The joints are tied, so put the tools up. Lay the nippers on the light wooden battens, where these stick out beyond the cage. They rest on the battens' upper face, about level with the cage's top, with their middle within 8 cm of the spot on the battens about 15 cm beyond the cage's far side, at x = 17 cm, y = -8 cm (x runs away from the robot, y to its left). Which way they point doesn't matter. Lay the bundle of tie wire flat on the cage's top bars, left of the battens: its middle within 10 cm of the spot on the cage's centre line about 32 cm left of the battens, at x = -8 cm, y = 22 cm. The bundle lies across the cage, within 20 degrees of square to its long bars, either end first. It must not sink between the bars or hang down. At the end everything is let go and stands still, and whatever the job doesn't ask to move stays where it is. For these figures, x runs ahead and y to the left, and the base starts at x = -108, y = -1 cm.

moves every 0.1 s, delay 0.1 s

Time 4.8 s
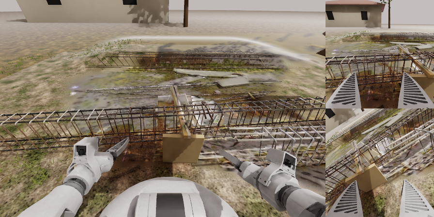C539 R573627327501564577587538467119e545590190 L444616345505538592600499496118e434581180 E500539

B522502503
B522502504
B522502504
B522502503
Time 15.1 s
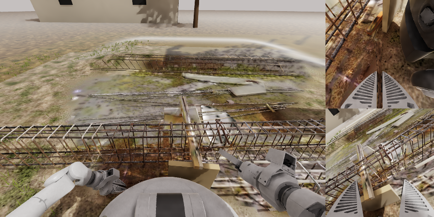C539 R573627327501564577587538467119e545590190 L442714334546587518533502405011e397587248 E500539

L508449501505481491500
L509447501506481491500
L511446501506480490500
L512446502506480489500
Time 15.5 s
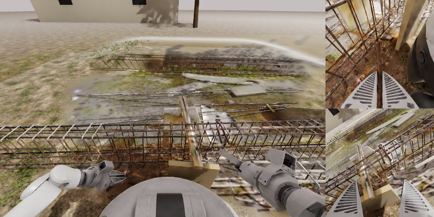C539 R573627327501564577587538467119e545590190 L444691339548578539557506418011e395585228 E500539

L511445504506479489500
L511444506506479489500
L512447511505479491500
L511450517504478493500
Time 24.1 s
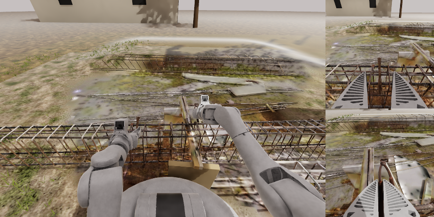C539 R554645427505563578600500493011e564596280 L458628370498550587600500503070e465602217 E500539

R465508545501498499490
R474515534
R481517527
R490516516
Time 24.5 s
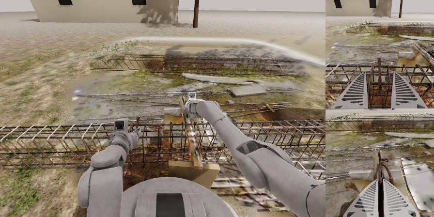C539 R542651442503563578600500496011e554587293 L458628370498550587600500503070e465602217 E500539

R493511509
R498508504
R499506502
R500503501
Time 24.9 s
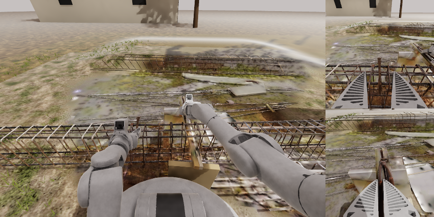C539 R539656445503562578600500495011e549582297 L458628370498550587600500503070e465602217 E500539

hold
hold
hold
R500501500501500499514
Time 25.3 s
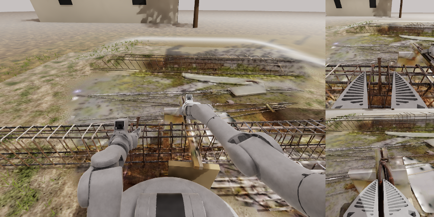C539 R539656445504562578600500495011e549582297 L458628370498550587600500503070e465602217 E500539

R500501500500500500512
R501501499500500500511
R501502498
R501502499
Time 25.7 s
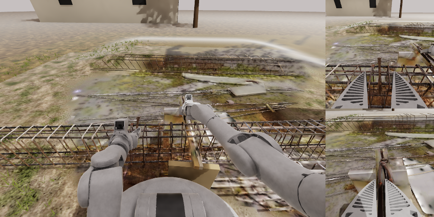C539 R539656445504561579600500496021e549582297 L458628370498550587600500503070e465602217 E500539

R501503498
R501494494
R500484491
R503476482500500500508
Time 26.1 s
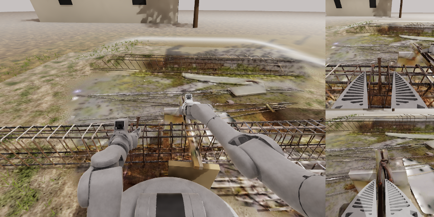C539 R539654444504561579600499496021e550584295 L458628370498550587600500503070e465602217 E500539

R504472474501500500508
R508471463501500500520
R510473456501500501517
R511474452502500500526
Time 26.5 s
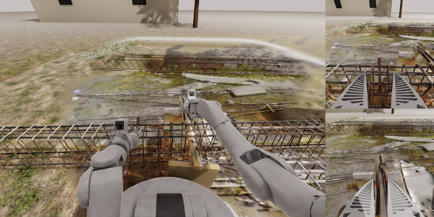C539 R541641434504560580600499496039e556592286 L458628370498550587600500503070e465602217 E500539

R511475451502500500519
R509480458501500500521
R508483465501500500513
R503492480500500500507
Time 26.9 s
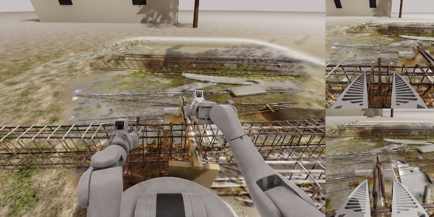C539 R545630417505557582600499495068e561600273 L458628370498550587600500503070e465602217 E500539

R501499492
hold
hold
hold
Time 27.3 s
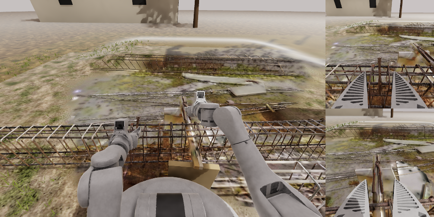C539 R545629414505557582600498495071e561601270 L458628370498550587600500503070e465602217 E500539

hold
hold
hold
hold
hold
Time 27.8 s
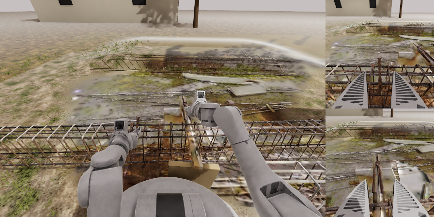C539 R545629414505557582600499495071e561601270 L458628370498550587600500503070e465602217 E500539

hold
hold
hold
hold
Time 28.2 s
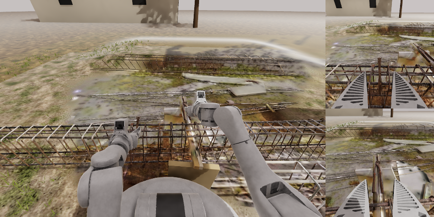C539 R545629414505557582600499495071e561601270 L458628370498550587600500503070e465602217 E500539

hold
hold
hold
hold
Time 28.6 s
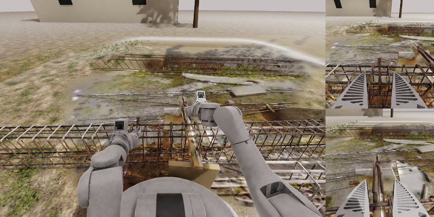C539 R545629414505557582600499495071e561601270 L458628370498550587600500503070e465602217 E500539

done
